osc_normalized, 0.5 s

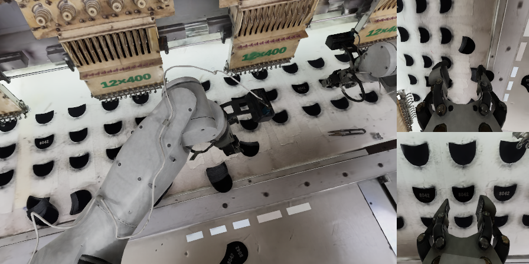R 598 -372 23, 45 -3 -89, -1 -100 3, 63. L 452 14 99, 12 -48 -87, -99 -5 -11, 60. Camera 184 171 697, 45 -11 -89, -24 -97 0

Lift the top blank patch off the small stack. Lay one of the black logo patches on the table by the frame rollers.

[0.038, -0.005, -0.011, 0.003, 0.002, 0.001, -0.03, -0.007, -0.168, -0.172, 0.111, 0.053, -0.307, 0.08]
